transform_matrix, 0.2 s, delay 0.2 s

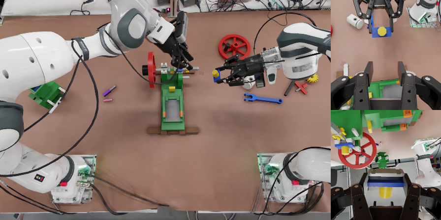R 367 -179 287, -4 89 -46, -99 1 12, 57. L 383 -51 361, -22 -64 -74, -97 12 19, 43. Camera -47 30 1042, 33 2 -94, -1 -100 -3
right matrix: -0.109 -0.993 -0.045 0.367 -0.460 0.010 0.888 -0.179 -0.881 0.117 -0.457 0.287; gripper: 0.057
left matrix: 0.028 -0.975 -0.221 0.383 -0.758 0.123 -0.641 -0.051 0.652 0.185 -0.735 0.361; gripper: 0.043

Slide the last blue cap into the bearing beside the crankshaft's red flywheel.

right matrix: -0.208 -0.978 0.012 0.367 -0.410 0.098 0.907 -0.124 -0.888 0.183 -0.422 0.315; gripper: 0.016
left matrix: 0.028 -0.975 -0.220 0.383 -0.757 0.123 -0.641 -0.051 0.652 0.185 -0.735 0.360
